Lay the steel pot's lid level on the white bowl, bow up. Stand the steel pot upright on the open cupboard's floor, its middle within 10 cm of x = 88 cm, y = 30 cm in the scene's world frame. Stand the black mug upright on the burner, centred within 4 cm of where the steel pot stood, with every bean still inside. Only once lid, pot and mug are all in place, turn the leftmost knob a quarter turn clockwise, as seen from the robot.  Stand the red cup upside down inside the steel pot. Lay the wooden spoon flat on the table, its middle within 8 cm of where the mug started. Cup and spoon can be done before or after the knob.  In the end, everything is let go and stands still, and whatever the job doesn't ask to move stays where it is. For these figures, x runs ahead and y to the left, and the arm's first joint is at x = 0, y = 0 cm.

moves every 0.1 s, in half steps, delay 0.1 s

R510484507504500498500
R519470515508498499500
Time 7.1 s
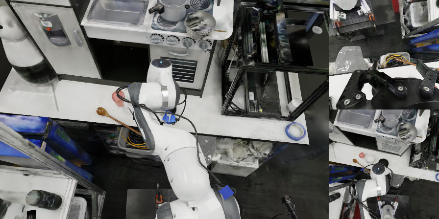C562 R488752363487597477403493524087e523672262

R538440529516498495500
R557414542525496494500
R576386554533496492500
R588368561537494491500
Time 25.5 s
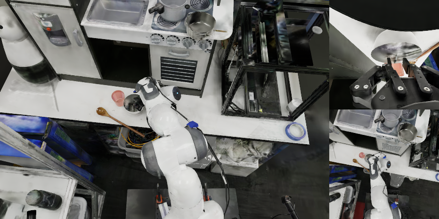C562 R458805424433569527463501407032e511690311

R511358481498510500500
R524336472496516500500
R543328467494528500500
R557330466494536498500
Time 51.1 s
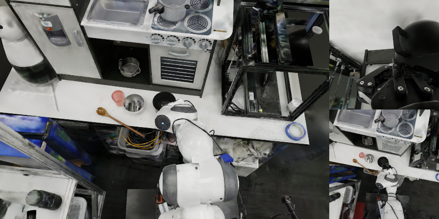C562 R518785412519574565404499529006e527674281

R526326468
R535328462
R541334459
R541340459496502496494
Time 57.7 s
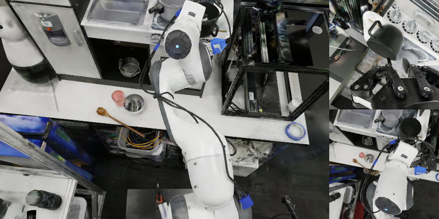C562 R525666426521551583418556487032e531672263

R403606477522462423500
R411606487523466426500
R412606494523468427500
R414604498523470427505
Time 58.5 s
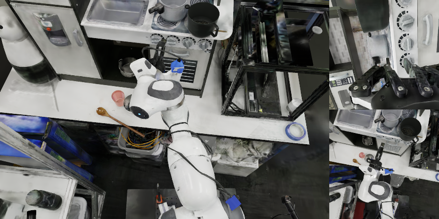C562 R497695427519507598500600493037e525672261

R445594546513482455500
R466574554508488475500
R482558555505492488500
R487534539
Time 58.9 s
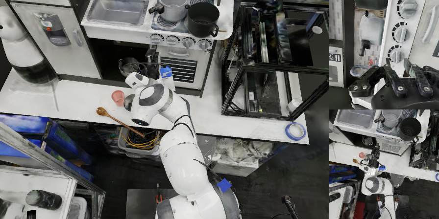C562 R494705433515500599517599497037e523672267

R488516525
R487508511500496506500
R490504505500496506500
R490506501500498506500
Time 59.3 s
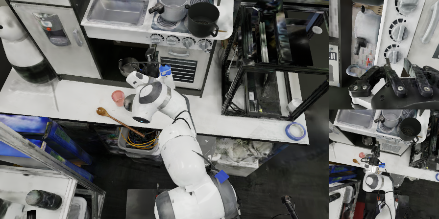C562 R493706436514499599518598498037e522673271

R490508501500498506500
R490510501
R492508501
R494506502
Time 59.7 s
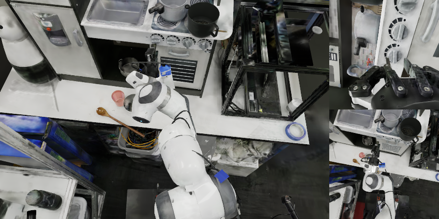C562 R493707436514500599516599498037e522673271

R496502500
R496500500
hold
hold
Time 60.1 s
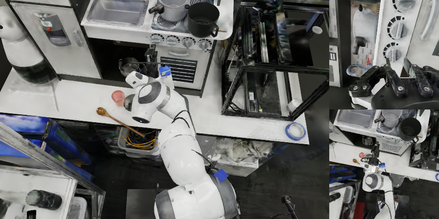C562 R492707436513500599515599498037e522673271

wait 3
R503500514498500498500
R506500527498500496500
R509500543498500494500
R510502555497500492500
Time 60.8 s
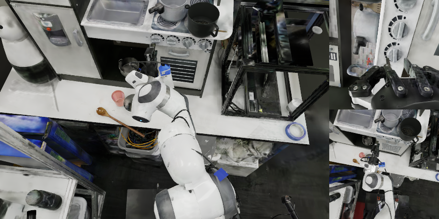C562 R492707438513499599516599499037e522673273

R510504555497498492500
R506504549496498494500
R504504532496498496500
R503502520
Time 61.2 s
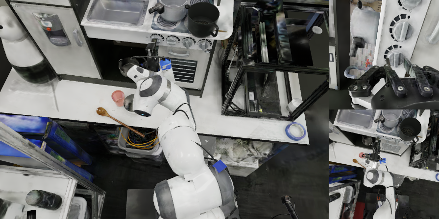C562 R493707445514499599517598499037e522674278

R501500508
R504500504
R504500500496498496463
R504502500496500496463
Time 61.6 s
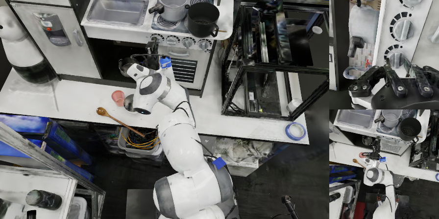C562 R493707446513499599517598499035e522674280

R506502500496500496465
R504502500498500498475
R504502500498500500486
R502498500500502500490
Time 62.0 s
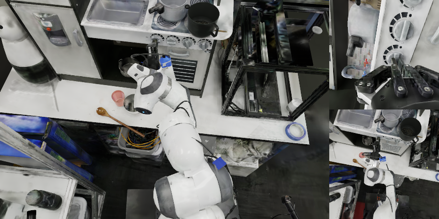C562 R493707446513500599519598498010e522674280

R502498500500502500490
R502498500500502500490
R502498500501502512490
R502498500502502524490
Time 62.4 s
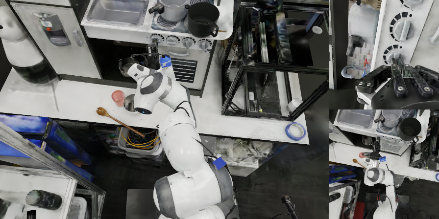C562 R493707446513500599520598498010e522674280

R502498500505502542490
R502498500508500557490
R502498500511500575490
R502498500512500587490
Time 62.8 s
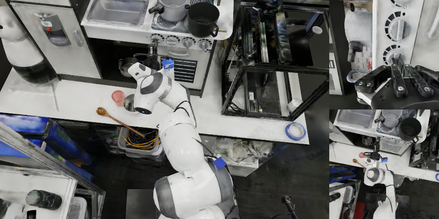C562 R493707446513500599496600500010e522674280

R502498500513500597490
R502498500513500601490
R502498500515500603490
R502500500514500605490
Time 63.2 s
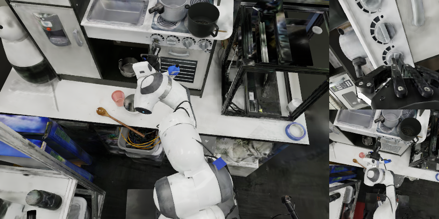C562 R493707446513500599450587506010e522674280

R502500500514500605490
R502500500515502603490
R502500500511502591490
R502500500510502581490
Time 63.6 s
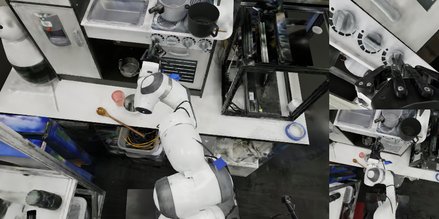C562 R493707446512500599415551511010e522674280

R502500500509502567490
R500500500508502557490
R500500500505502538490
R500500500504502522490
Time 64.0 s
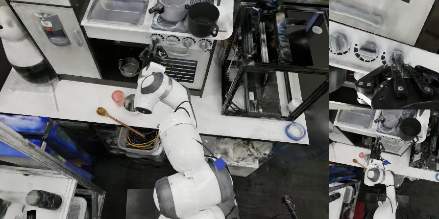C562 R493707446513501599404525512010e522674280

R500500500503502512490
R500500500501502508490
R500500500502502506490
R500500500502502506490
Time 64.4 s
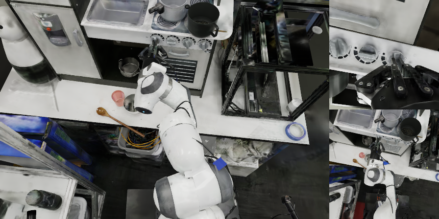C562 R493707446513501599403522512010e522674280

R500500500502502506522
R500500500502502506522
R500500500502502506522
R500502498502502506512
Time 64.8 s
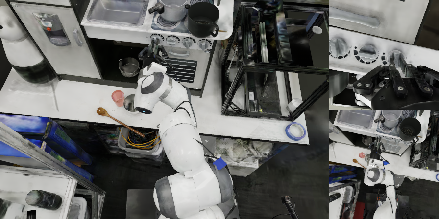C562 R493707446513500599403521512029e522674280

R500504498
R500504498
R497504482
R494504466
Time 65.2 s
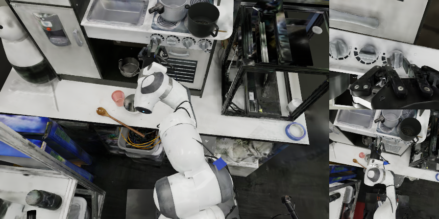C562 R494707446513501599403519512032e522674279

R485508429498500500500
R482512394494500500500
R461542375476496504500
R443570368457494507500
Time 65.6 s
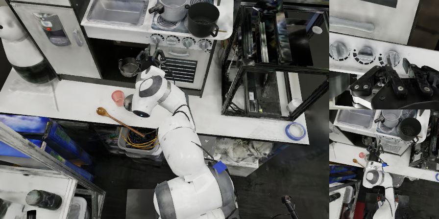C562 R490710438512505599402516511032e522673275

R425600376439488510500
R420612392433486509500
R441586424452486505500
R443588436454484499500
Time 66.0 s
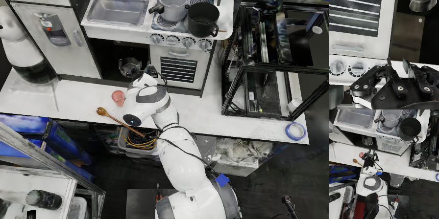C562 R478724424506536593401510503032e523672267

R459568451466484496500
R450578448458482497500
R457564457466482498500
R445580454458476493500
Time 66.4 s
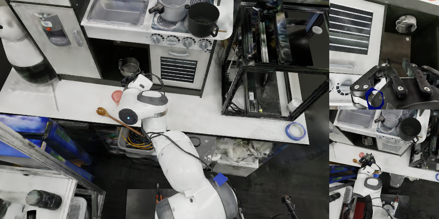C562 R471734418501554584400508496032e523672267

R455568463466478494500
R445586460459472491500
R460568469469476492500
R448586464461468485500
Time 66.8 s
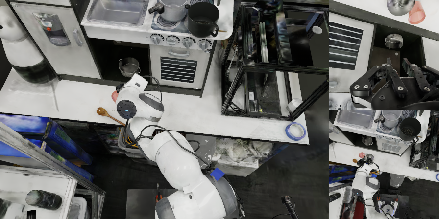C562 R463745413492569572402506483032e522673270

R462566471471474486500
R446586466459464481500
R434598467454454475500
R420612468446444470500
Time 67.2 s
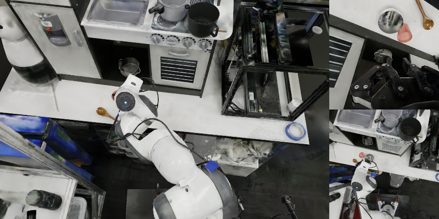C562 R456757408488582555406508467032e519674276

R412616476446436468505
R411618484448432466505
R412618492448430466506
R412618494448430468500
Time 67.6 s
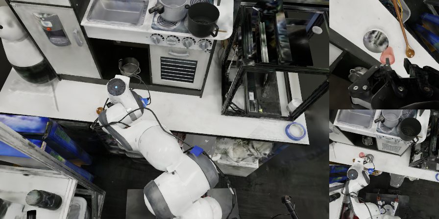C562 R445775402490596526422509438037e511678288

R420622498456438473500
R430626501462446477500
R449622506473462484500
R465616508481474491500
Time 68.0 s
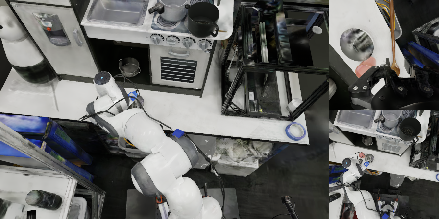C562 R435795399498600505443503418039e501688302

R481592509490484495500
R491568507494490498500
R493532510498492500500
R493508510502494500500
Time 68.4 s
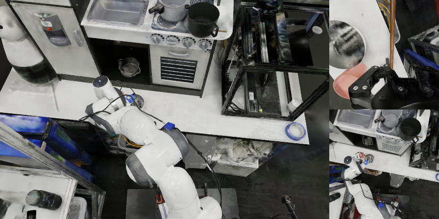C562 R434809399501600498447499415039e497694310

R493494510
R493490510
R495490508
R496492506
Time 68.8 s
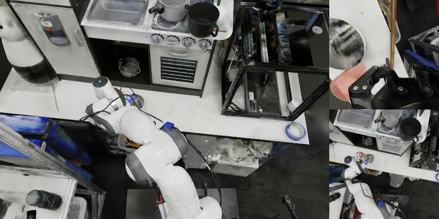C562 R433809400500600499447499415039e496695311

R498494506
R500496504
R504498504
R506498502
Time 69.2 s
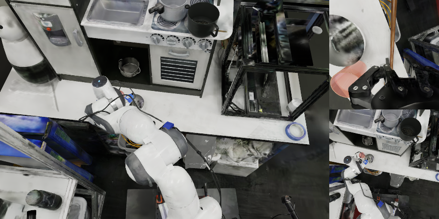C562 R432809400500600500449500414039e496695311

R504498502
R504500500
hold
hold
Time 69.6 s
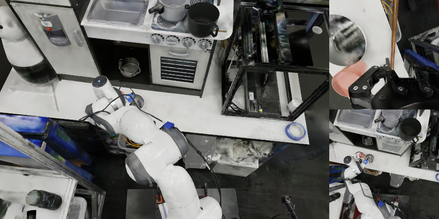C562 R433808401500600500449500414039e496695311

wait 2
R502512498
R502524500
R504544502500504500500
R504560502
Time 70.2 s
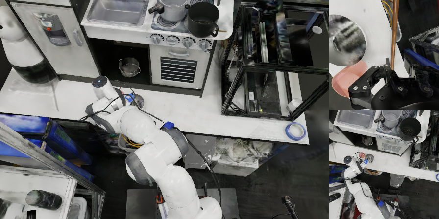C562 R433810401500600500449500414039e496696312

R504568502
R504568502500506500500
R504554502500506500500
R502542502
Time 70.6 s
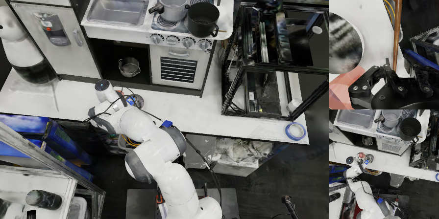C562 R433819401500600500448500414039e495699314

R502526502
R502514500
R502508500
R502504500
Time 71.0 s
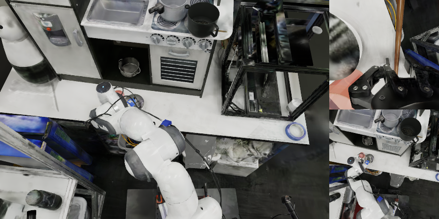C562 R433822401499600500448499414039e495700315

R502504500500506498461
R502504500500506498461
R502504500500504498464
R502504500500502498474
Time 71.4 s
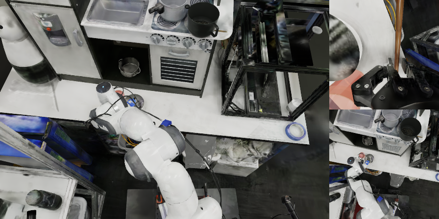C562 R433822401500600500447500415016e495700315

R502504500500500498484
R500504500500500498490
R500504500500500500490
R500504500500500500490
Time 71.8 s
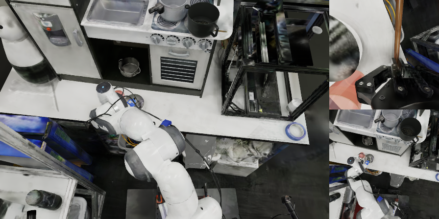C562 R433822401500600500446500416010e495700315

R500494500
R500482500
R500464500
R500444500
R500436498
R502432494
R505446492
R505462490
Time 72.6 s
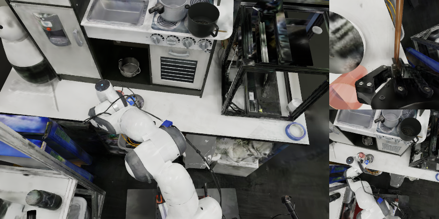C562 R433815403499600502446501416010e495698314

R505474490
R505480490
R505482490
R505480490
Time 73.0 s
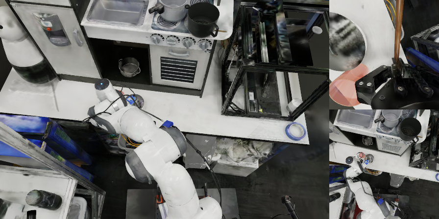C562 R433815402500600501446501416010e496697313

R503482492
R500484494
R498490496
R498496498
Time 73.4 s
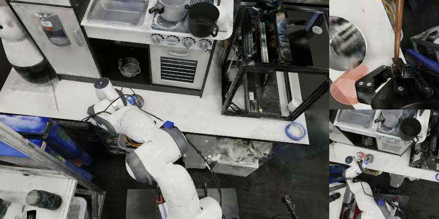C562 R434812402500600500446501416010e496697312

hold
R498504498
R496504498
R496504498
R496504498
R498504500
R498504500
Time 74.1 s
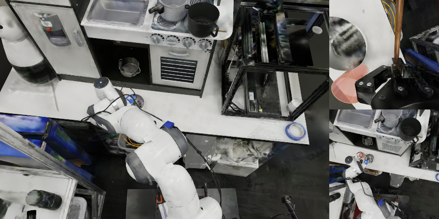C562 R434812401500600500446500416010e496696312

R498504500
R498504500
R498504500
hold
hold
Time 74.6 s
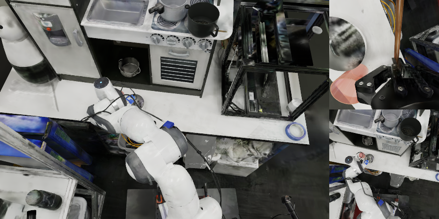C562 R433812401500600500446500416010e496696312

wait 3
R504482502
R506466502
R514426501
R522392498
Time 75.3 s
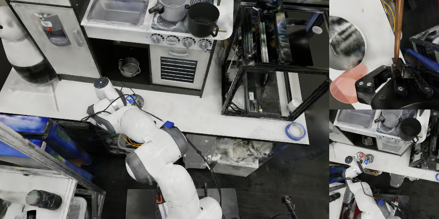C562 R433810402500600500447500415010e497695311

R554364498500504498490
R582352498498506498490
R624392505498510500490
R654436511498514500490
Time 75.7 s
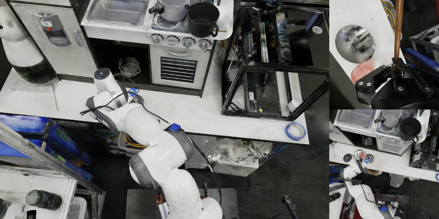C562 R441791403500600500445500417010e502690307

R677484515498518500490
R684510513498518498490
R682518513500518498490
R673516517502518500490
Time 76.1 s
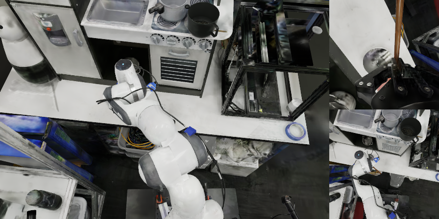C562 R468790408501600498437499422010e510685304

R669514518504520500490
R667510518504520502490
R647526519504518502490
R629544519504516502490
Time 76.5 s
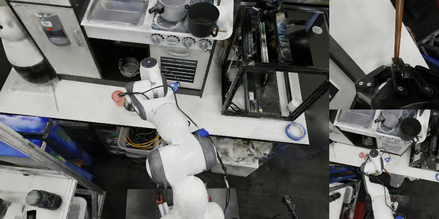C562 R493793412500600498430499429010e516685305

R581568514506512500490
R539588513504508500490
R503600510
R485602511
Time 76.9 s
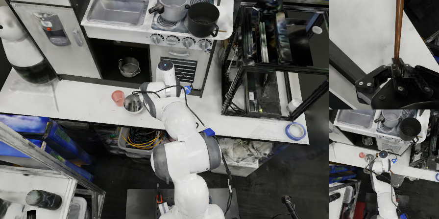C562 R504804414500600498427498432010e519687308

R481598513
R479590513
R483570511
R489552509
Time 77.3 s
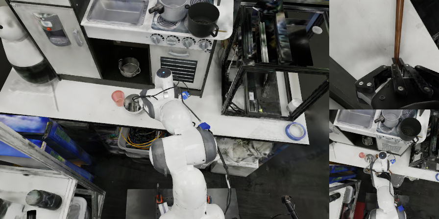C562 R501818414500600497427498431010e517691314

R493528510506502498490
R495510510506504498490
R495504508506504498490
R497504508
